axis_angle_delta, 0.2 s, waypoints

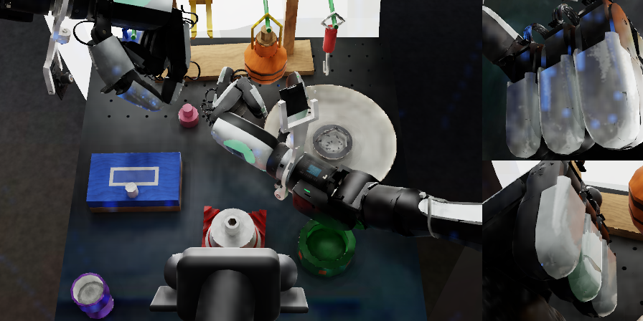R 561 -21 100, 98 -12 -17, -12 -99 -1, 76, tips 18 118 78, 22 19 88, 22 75 6, 41 72 -3, 58 70 -12. L 410 92 260, -83 -52 -20, 56 -80 -22, 0, tips 29 -84 73, 29 -62 78, 13 -78 8, 31 -76 -3, 47 -74 -13. Camera 3 0 859, 48 1 -87, 0 -100 -1

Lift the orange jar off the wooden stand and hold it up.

right position: 1.7 -0.4 -0.2; rotation: -0.05 -0.24 -0.97 0.3; gripper: 8.2; thumb: 0.0 0.0 0.0; index: 0.0 0.1 0.0; middle: 0.0 0.0 0.0
left rotation: 0.45 -0.52 -0.73 0.1; middle: 0.0 0.0 0.0
